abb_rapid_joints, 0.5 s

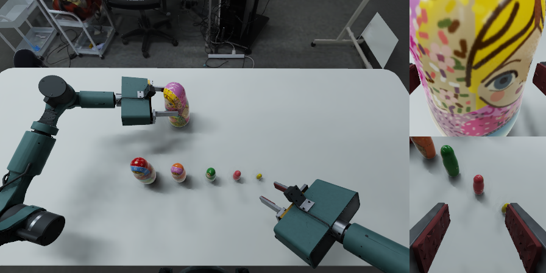R joints 140 -67 14 145 -5 -89 -138, 451 -161 119, 56 49 -67, 66 -75 0, 42. L joints -143 -93 105 -79 -71 69 68, 735 101 108, 19 -95 -26, -98 -20 1, 86. Base. Head 0 62. Camera 352 0 589, 47 0 -88, 0 -100 0
T_ROB_R: MoveAbsJ [139.5,-66.5,14.2,145.2,-4.8,-89.3,-137.9], vmax, fine, tool0;
T_ROB_R: g_MoveTo 41.9;
T_ROB_L: MoveAbsJ [-143.4,-92.8,104.8,-79.2,-71.4,68.9,67.6], vmax, fine, tool0;
T_ROB_L: g_MoveTo 86.0;
Set_base [0.0,0.0,0.0];
Set_head [0.0,61.9];

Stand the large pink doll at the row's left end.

T_ROB_R: g_MoveTo 41.3;
T_ROB_L: MoveAbsJ [-143.7,-93.9,105.3,-77.0,-71.1,67.8,69.0], vmax, fine, tool0;
T_ROB_L: g_MoveTo 79.7;
Set_head [0.0,61.8];
